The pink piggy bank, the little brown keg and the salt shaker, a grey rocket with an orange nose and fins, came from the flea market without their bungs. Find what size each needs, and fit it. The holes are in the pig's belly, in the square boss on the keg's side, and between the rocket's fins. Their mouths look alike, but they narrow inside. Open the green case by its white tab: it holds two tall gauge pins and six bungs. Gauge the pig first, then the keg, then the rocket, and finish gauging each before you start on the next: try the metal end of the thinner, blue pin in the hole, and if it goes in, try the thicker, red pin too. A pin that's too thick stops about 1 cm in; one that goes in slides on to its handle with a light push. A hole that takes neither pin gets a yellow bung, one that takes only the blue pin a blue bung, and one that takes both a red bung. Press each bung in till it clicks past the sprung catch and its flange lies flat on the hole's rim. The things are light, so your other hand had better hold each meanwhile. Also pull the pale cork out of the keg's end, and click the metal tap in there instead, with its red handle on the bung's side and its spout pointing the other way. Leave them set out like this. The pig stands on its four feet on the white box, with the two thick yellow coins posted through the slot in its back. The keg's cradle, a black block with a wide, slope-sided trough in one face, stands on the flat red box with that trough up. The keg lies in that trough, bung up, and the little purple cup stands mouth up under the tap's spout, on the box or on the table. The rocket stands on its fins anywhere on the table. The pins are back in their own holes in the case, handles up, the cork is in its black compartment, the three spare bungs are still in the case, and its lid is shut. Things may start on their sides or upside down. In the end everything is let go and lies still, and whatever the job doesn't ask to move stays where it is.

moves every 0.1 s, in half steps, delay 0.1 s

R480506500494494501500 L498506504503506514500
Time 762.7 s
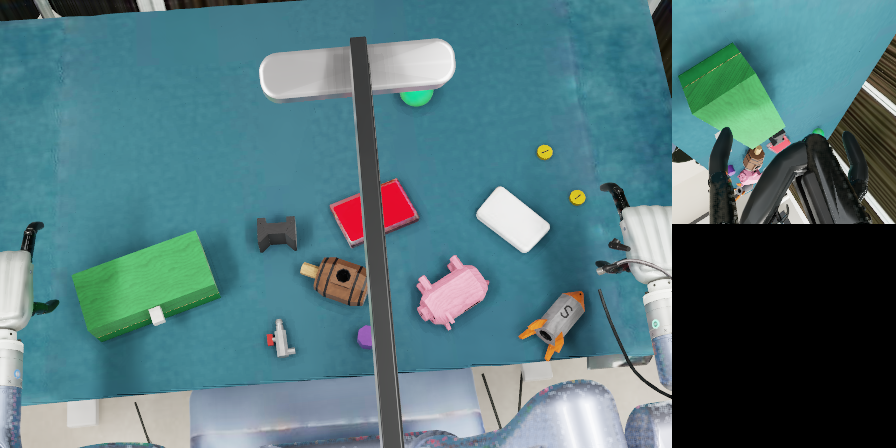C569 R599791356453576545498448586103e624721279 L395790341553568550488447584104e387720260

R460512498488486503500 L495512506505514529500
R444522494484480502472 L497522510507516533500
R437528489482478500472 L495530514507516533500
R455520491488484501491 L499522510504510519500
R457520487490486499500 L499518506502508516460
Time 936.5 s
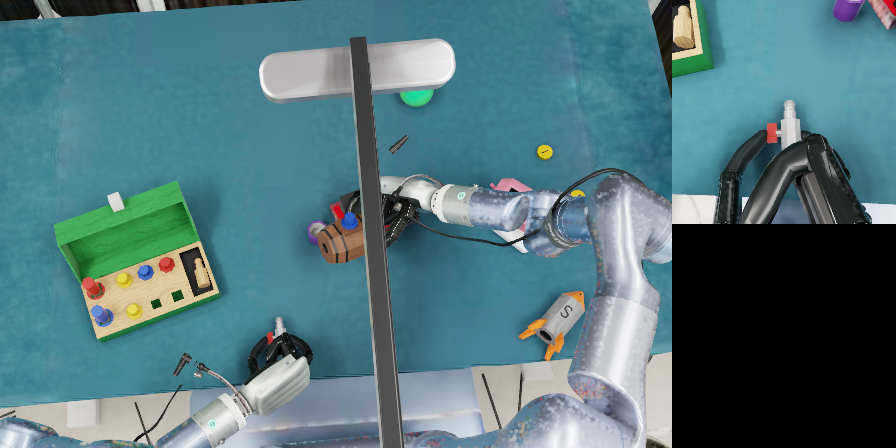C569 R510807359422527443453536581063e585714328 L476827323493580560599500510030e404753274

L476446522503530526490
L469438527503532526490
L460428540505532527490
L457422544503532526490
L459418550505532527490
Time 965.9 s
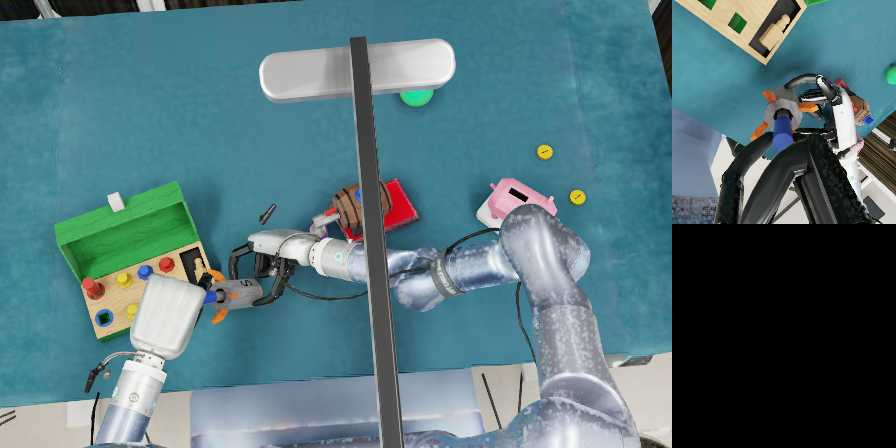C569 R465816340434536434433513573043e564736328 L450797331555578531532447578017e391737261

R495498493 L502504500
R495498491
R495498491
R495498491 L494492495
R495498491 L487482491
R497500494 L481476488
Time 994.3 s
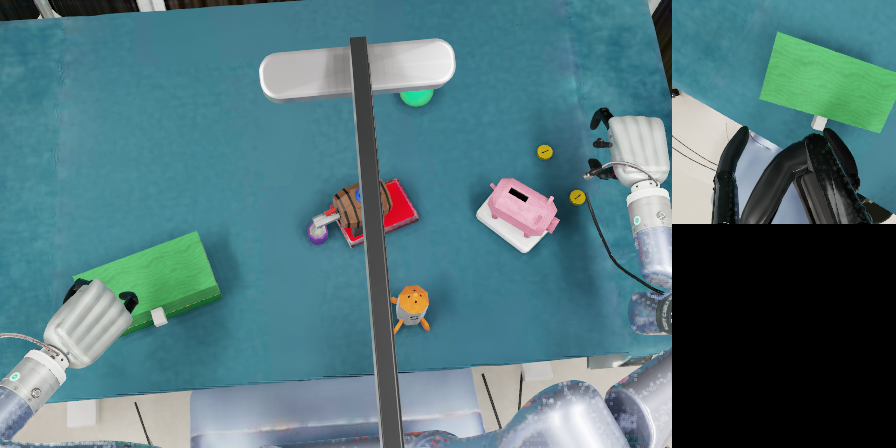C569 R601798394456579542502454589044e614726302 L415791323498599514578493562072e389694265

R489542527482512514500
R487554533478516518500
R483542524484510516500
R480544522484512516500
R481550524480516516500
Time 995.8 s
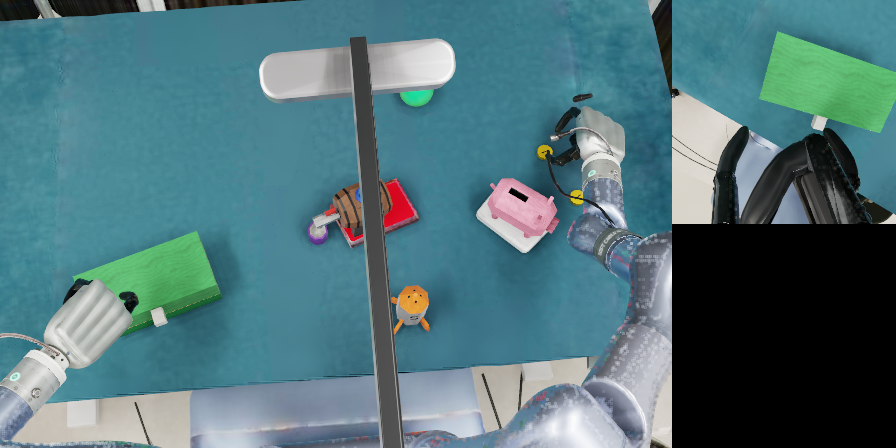C569 R593823407442576529538494592044e599734316 L415791323498599514578493562072e389694265

R496514502493506507500
R496510500495504506500
R496504500
hold
hold
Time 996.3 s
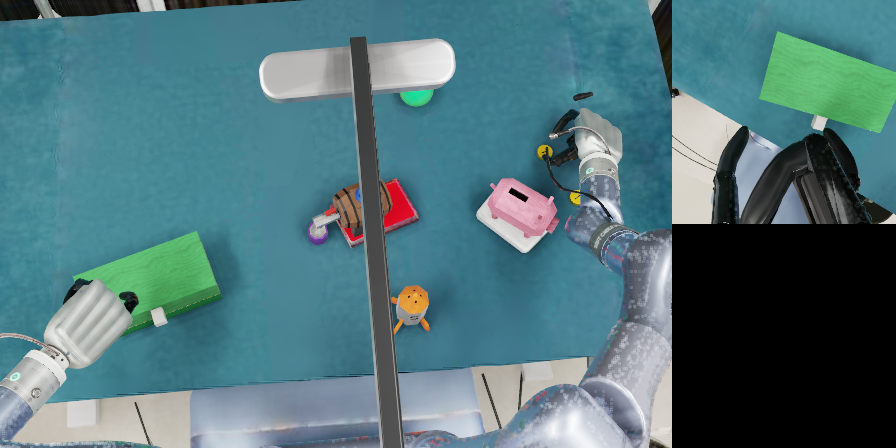C569 R593825407440575529541498591044e597735317 L415791323498599514578493562072e389694265

hold
R498508498
R496512498
R496516498498500500500
R496516498
R496510500
R498510500
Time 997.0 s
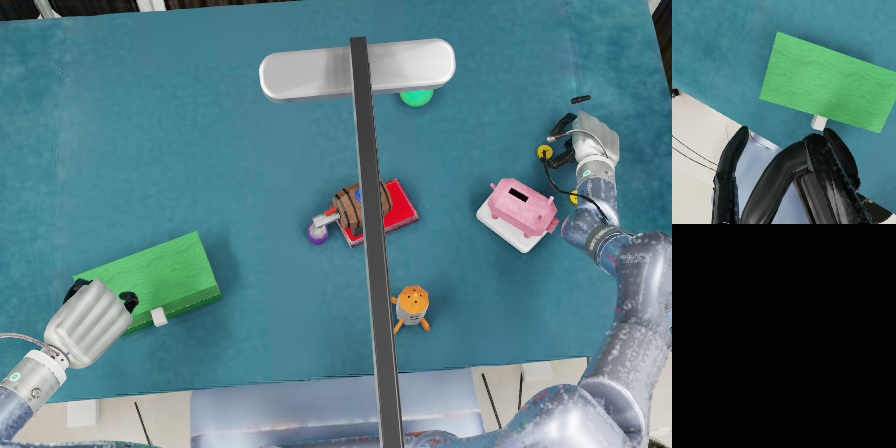C569 R592828407440575528542499591044e596737317 L415791323498599514578493562072e389694265

R500512500
R498512498
R498510498
R500506500
R500508500
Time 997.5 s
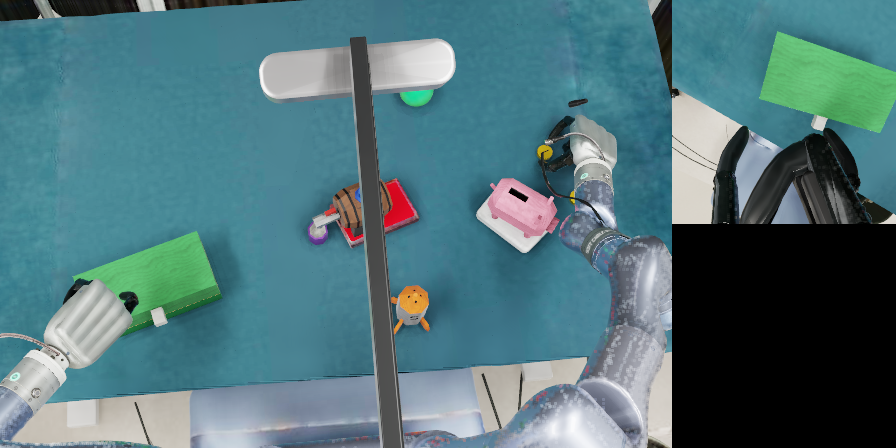C569 R592831407440575528542499591044e595739316 L415791323498599514578493562072e389694265

R498508500
R498508500
R500500500
R500500500
R502504504
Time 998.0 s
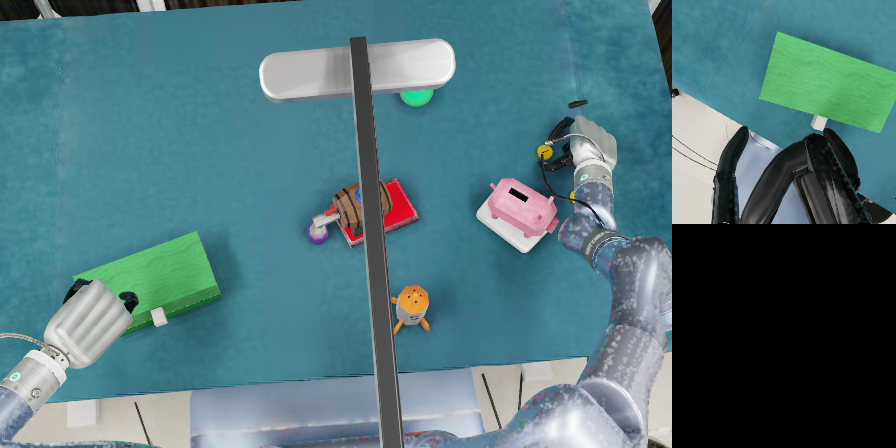C569 R593831407440575529542499591044e595739316 L415791323498599514578493562072e389694265

R498504502
R496502500500500500460
R498502500502500500460
R498502500500500500483
R500502500500500500483
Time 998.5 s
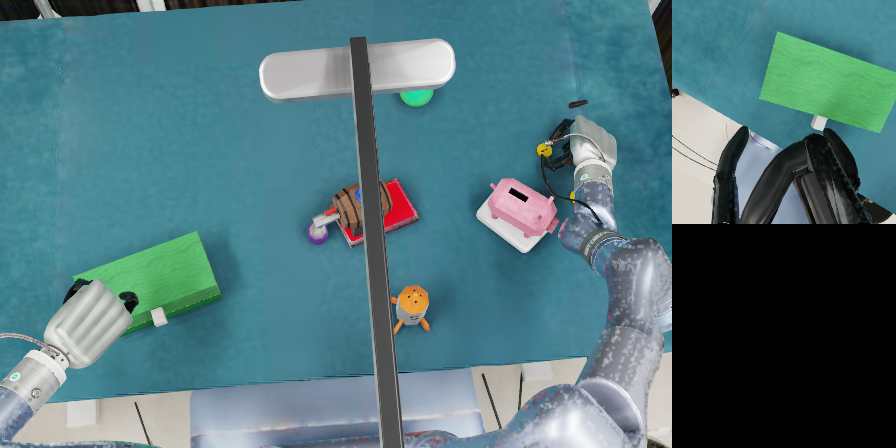C569 R593831407440575529542499591022e594740316 L415791323498599514578493562072e389694265

R500502500500500500483
hold
hold
R500488498
R500474498
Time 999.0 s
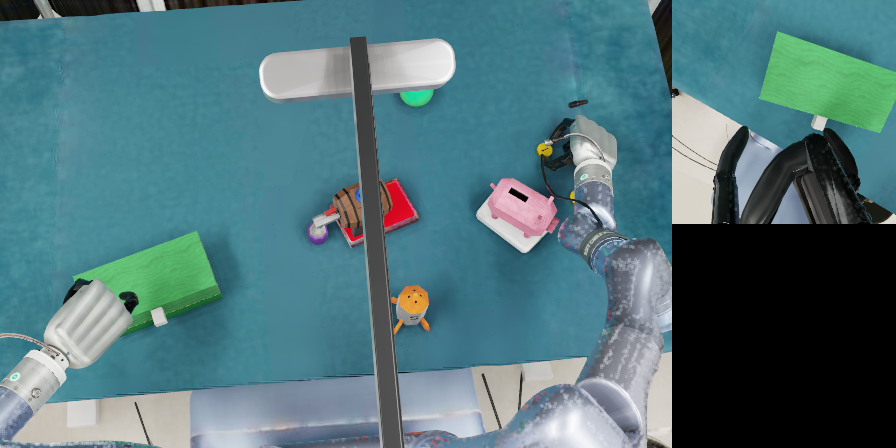C569 R592831407440575528542499591022e594740316 L415791323498599514578493562072e389694265

R506460503505492488490
R508458503511482475490
R504454498511476469490
R507450495511476469490
R511442495511478469490
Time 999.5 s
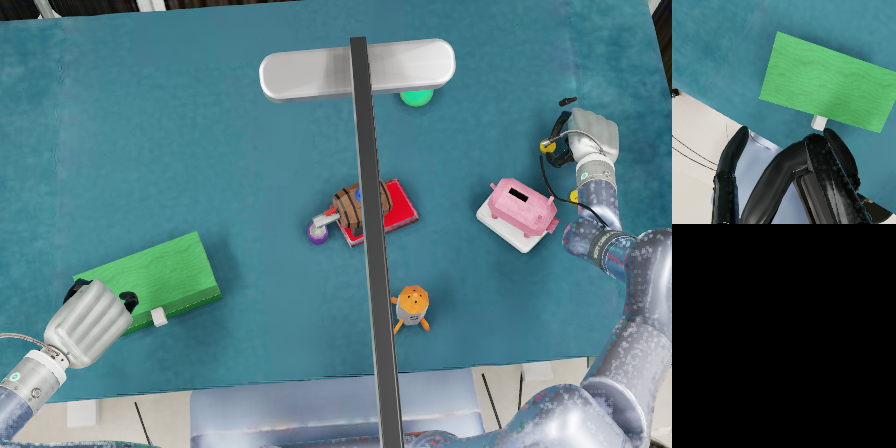C569 R592823406450583525528488595022e599732317 L415791323498599514578493562072e389694265

R513438491511478469490
R513434489513476471490
R515432488513476471490
R516434482511478469490
R516432482511478469490
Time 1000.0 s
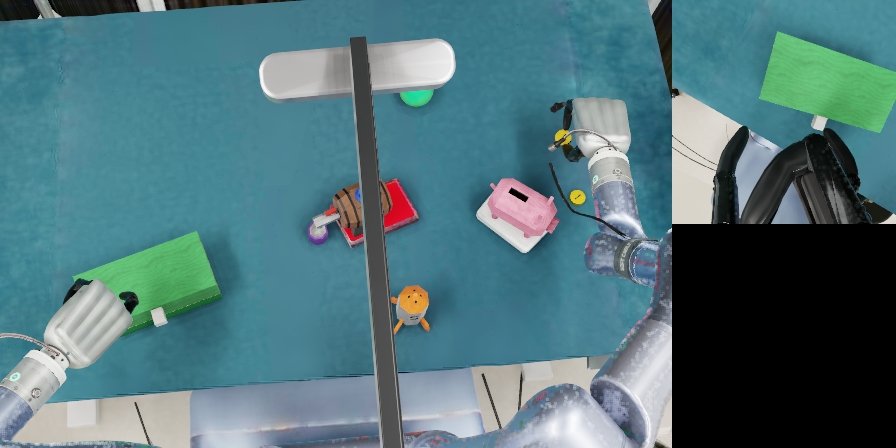C569 R595808402468592524502475597022e605720315 L415791323498599514578493562072e389694265

R516436480513478469490
R518438478513478469490
R513448473511478469490
R513452473511478469490
R507464471511478469490
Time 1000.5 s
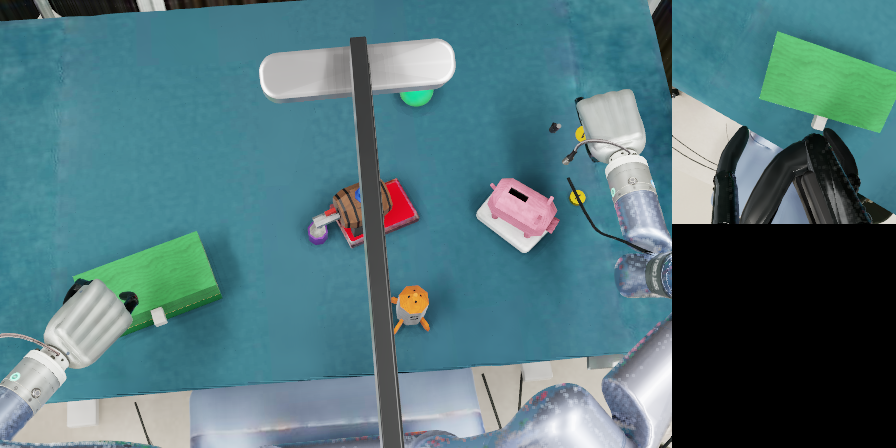C569 R598793396490595530474469591022e609709311 L415791323498599514578493562072e389694265

R505468468513478469490
R493480467511478469490
R489486467511480469490
R473496467511480471490
R467502466511480469490
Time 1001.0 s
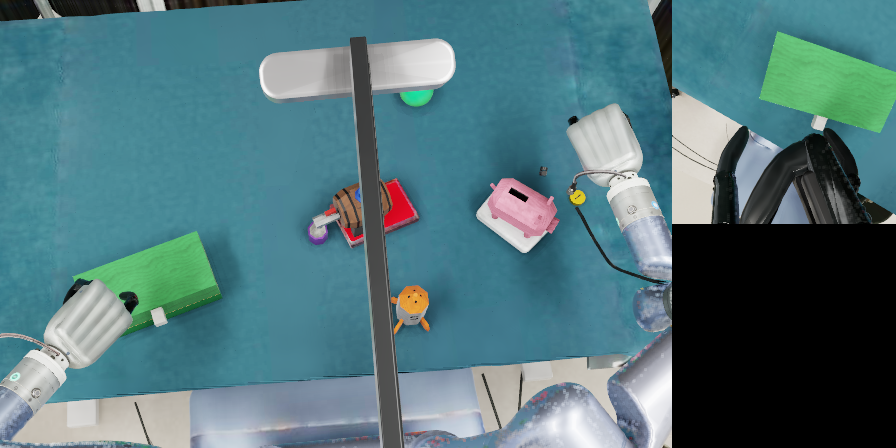C569 R598788388511591539448472581022e610707309 L415791323498599514578493562072e389694265

R451512467511480471490
R443516468509482471490
R435520471507482473490
R434520477509482473490
R453514487506488485490
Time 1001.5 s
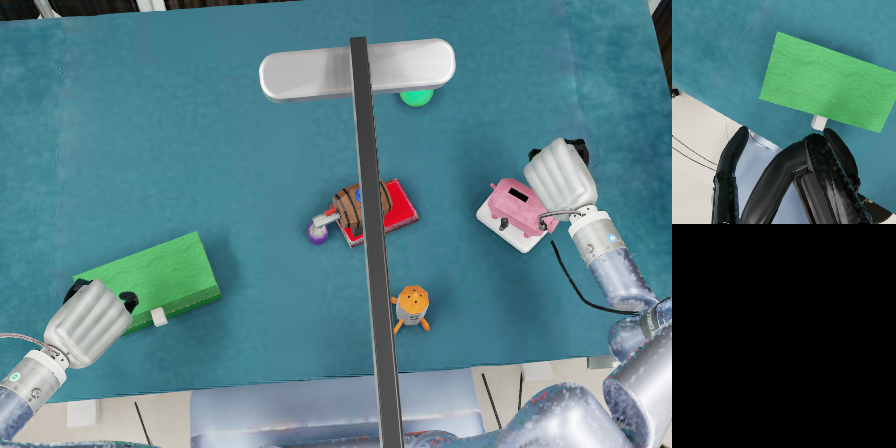C569 R585792380530581551428484568022e609713310 L415791323498599514578493562072e389694265

R461514490503490486490
R465512492506490479490
R461518488504490482490
R477510494503494490490
R486512497503494490490
